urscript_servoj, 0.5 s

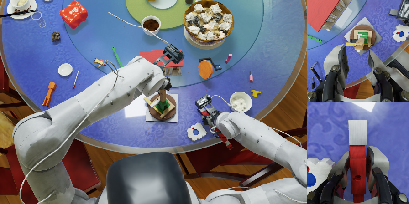R joints -129 31 103 -119 13 8 27, 418 -263 15, 43 27 -86, 54 -84 1, 24. L joints -54 -82 35 -83 -56 8 -53, 464 -52 313, 39 -27 -88, -68 -73 -7, 34. Camera 58 -22 1139, 36 1 -93, 1 -100 -1
servoj([-2.2434, 0.5462, 1.7968, -2.0786, 0.2184, 0.1435, 0.4676]) # right
rq_move(207) # right
servoj([-0.9428, -1.4330, 0.6093, -1.4534, -0.9756, 0.1462, -0.9173]) # left
rq_move(186) # left

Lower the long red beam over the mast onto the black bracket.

servoj([-2.1510, 0.5744, 1.8364, -2.0594, 0.2995, 0.1067, 0.5675]) # right
rq_move(255) # right
rq_move(184) # left
